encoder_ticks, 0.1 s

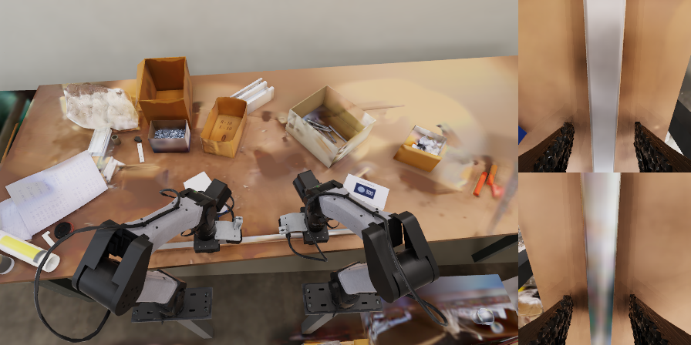R joints 21 78 38 -50 0 -72, 177 -164 14, 0 -1 -100, 100 4 0, 50. L joints -30 78 38 -50 0 57, 164 135 15, 0 0 -100, -100 -4 0, 51. Camera -163 11 912, 53 -3 -85, -4 -100 1
2284,2934,2476,1482,2050,1229,50,1703,2933,2478,1480,2046,2694,51

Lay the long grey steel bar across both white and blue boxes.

2284,2934,2476,1482,2050,1229,10,1703,2933,2478,1480,2046,2694,11
